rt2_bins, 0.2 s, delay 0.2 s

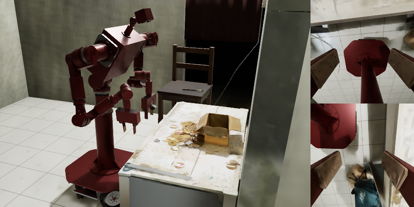R 352 -224 63, 0 14 -99, 100 3 0, 60. L 346 52 62, 0 0 -100, 0 -100 0, 74. Base. Head 0 70. Camera 1199 -1648 841, -40 85 -34, 90 43 0

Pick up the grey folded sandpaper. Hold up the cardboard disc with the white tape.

0 128 128 128 128 128 128 47 128 128 128 128 128 128 0 136 129 128 128 128
